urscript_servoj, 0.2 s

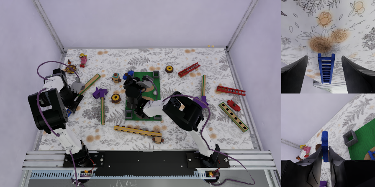R joints 56 126 71 55 59 47, 413 80 141, 100 -4 0, -3 -68 -74, 11. L joints 19 104 68 -54 0 46, 271 427 27, 2 1 -100, -45 -89 -2, 65. Camera -169 11 944, 51 1 -86, 1 -100 -1
servoj([0.9825, 2.1914, 1.2359, 0.9603, 1.0307, 0.8288]) # right
rq_move(225) # right
servoj([0.3327, 1.8163, 1.1935, -0.9381, 0.0066, 0.8096]) # left
rq_move(73) # left

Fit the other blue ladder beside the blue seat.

rq_move(255) # right
servoj([0.3363, 1.8128, 1.1545, -0.9083, 0.0068, 0.8070]) # left
rq_move(71) # left
